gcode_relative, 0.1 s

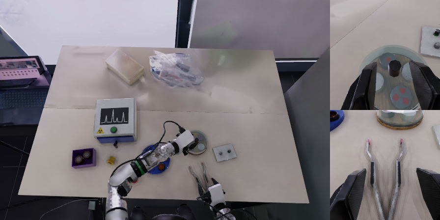R 205 -157 38, 84 29 -46, 33 -94 0, 57. L 378 -110 76, 48 -77 -43, -85 -53 1, 36. Camera 78 15 985, 43 0 -90, 2 -100 0

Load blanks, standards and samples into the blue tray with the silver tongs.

T1 G91 G1 X0.0 Y0.0 Z0.0 A0.0 B0.0 C0.0 S58.0
T2 G91 G1 X0.0 Y0.0 Z0.0 A0.0 B0.0 C0.0 S36.7
